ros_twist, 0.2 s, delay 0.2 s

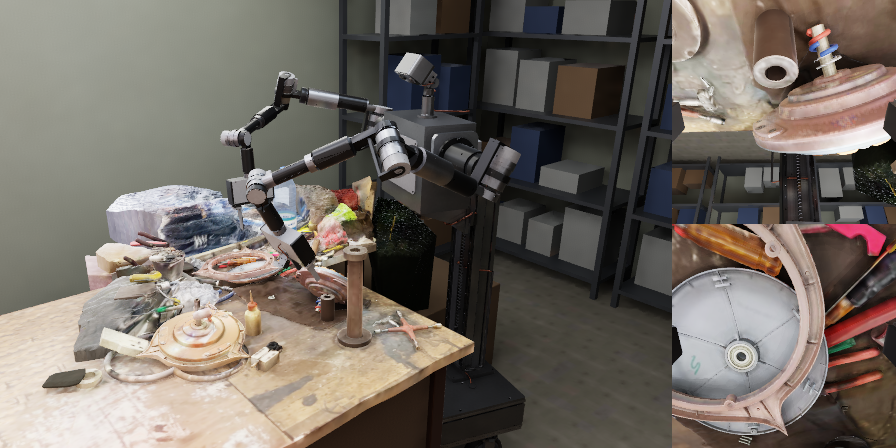R 557 -173 164, -4 7 -100, -98 -18 2, 82. L 511 289 172, -48 -16 -86, 31 -95 0, 82. Camera 952 1739 866, -32 -88 -34, -94 34 0

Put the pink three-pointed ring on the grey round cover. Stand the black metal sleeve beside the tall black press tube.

right_twist: {linear: {x: -0.005, y: 0.006, z: -0.024}, angular: {x: 0.02, y: 0.00, z: -0.02}}
right_gripper: {position: 0.076}
left_twist: {linear: {x: -0.016, y: -0.001, z: -0.033}, angular: {x: 0.03, y: -0.01, z: 0.09}}
left_gripper: {position: 0.076}
